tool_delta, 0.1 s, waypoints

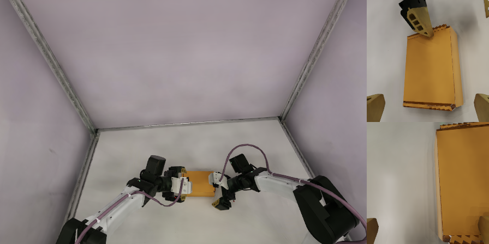R 105 826 337, -74 67 -4, 3 9 100, 90. L -21 757 351, 68 66 31, -3 46 -89, 79. Camera 884, -2 73 68, 100 3 0

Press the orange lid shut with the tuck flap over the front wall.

R530507481496506493500 L499500502500499500501
